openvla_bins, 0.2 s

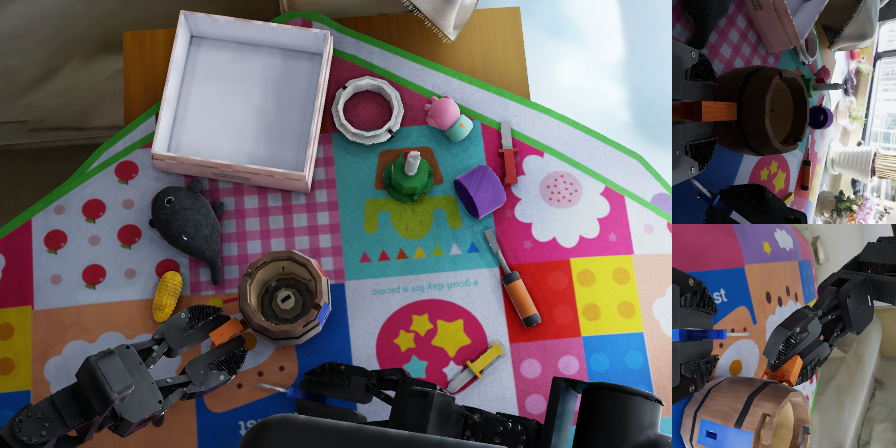R -30 195 1048, -88 -10 46, 23 -94 23, 10. L -123 125 1048, 73 -37 57, 56 81 -20, 16. Camera 1115, 0 -23 -97

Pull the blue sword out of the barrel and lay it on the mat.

125 130 135 129 127 127 0 128 128 128 128 128 128 0
